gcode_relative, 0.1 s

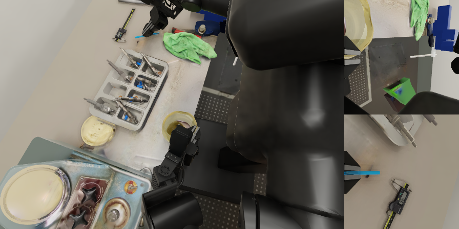R 438 -395 53, 62 30 -72, 45 -89 1, 6. L 126 39 126, -30 -81 -50, -95 27 14, 7. Camera 172 185 701, 7 -31 -95, -97 -23 0

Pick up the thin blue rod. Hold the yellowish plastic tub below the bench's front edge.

T1 G91 G1 X-0.7 Y0.5 Z-6.8 A0.0 B0.0 C0.0 S0.0
T2 G91 G1 X7.0 Y-1.4 Z-3.9 A-0.1 B-0.3 C0.4 S0.1
